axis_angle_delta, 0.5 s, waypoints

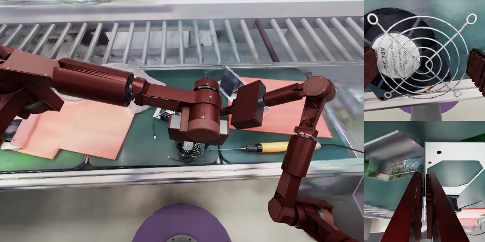R 586 -157 52, 21 61 -76, -94 33 0, 2. L 452 -46 54, 0 0 -100, -13 -99 0, 74. Base. Head 0 62. Camera 258 1 584, 48 0 -88, 0 -100 0

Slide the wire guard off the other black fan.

right position: 0.0 -0.1 0.0; gripper: 0.0
left position: -0.2 -0.1 0.5; rotation: -0.03 0.99 0.16 0.6; gripper: 6.8
base: 0.0 0.0 0.0
head: 0.0 -0.3
